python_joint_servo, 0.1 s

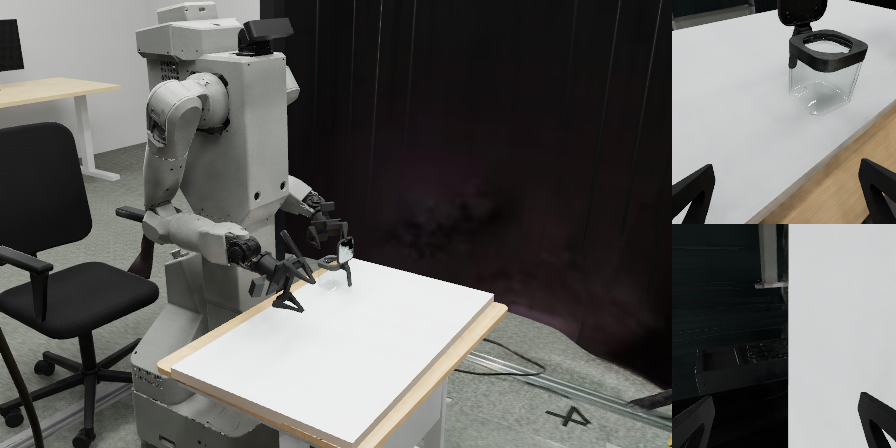R joints 29 10 -9 127 -86 -13 -27, 447 -243 132, 93 0 -36, -36 -1 -93, 89. L joints -57 2 16 -124 2 -10 48, 216 208 67, 75 -59 -29, -62 -79 1, 89. Camera 1367 -1444 872, -53 77 -34, 82 57 0
right.servo_j([0.513, 0.181, -0.154, 2.214, -1.508, -0.229, -0.475])
right.gripper.move(0.089)
left.servo_j([-0.993, 0.026, 0.275, -2.170, 0.031, -0.169, 0.842])
left.gripper.move(0.089)

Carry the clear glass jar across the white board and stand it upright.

right.servo_j([0.511, 0.182, -0.152, 2.217, -1.507, -0.229, -0.480])
left.servo_j([-0.980, 0.056, 0.241, -2.168, 0.037, -0.173, 0.798])
